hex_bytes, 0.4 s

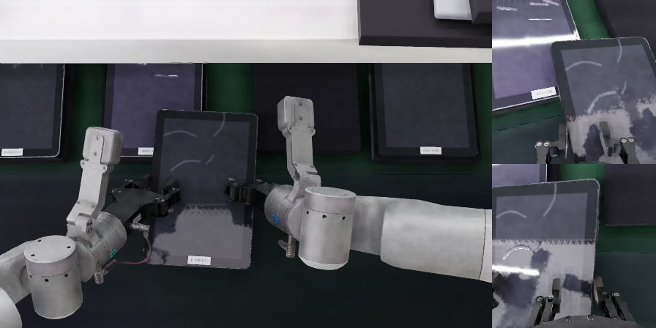R 1 1012 291, -36 83 43, 93 37 7, 36. L -133 1015 293, 37 67 64, 93 -27 -24, 36. Camera 1098, 0 95 31, 100 0 0

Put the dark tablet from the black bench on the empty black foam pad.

9EB9A38487FF7EC7CC82294B9009D58188277E2858
